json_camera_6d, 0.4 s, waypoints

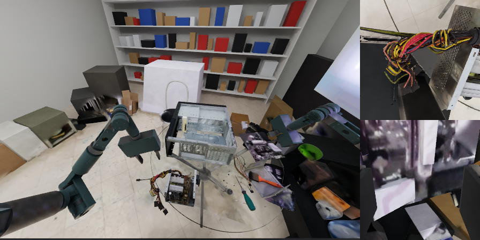R 548 103 731, 8 42 90, -9 -90 42, 42. L -145 185 594, 20 76 62, 97 -24 -2, 79. Base. Camera 695, 1 -80 -61
{"right": {"position": [0.548, 0.103, 0.731], "rotation": [-0.993, 0.114, 0.039, -0.087, -0.901, 0.425], "gripper": 0.042}, "left": {"position": [-0.145, 0.185, 0.594], "rotation": [-0.132, -0.604, 0.786, 0.970, -0.242, -0.023], "gripper": 0.079}, "base": [0.000, 0.000, 0.000]}

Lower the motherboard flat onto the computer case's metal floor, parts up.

{"right": {"position": [0.575, 0.121, 0.707], "rotation": [-0.993, 0.097, 0.069, -0.059, -0.903, 0.426], "gripper": 0.042}, "left": {"position": [-0.145, 0.185, 0.594], "rotation": [-0.130, -0.603, 0.787, 0.970, -0.242, -0.025], "gripper": 0.080}, "base": [0.008, 0.002, 0.039]}
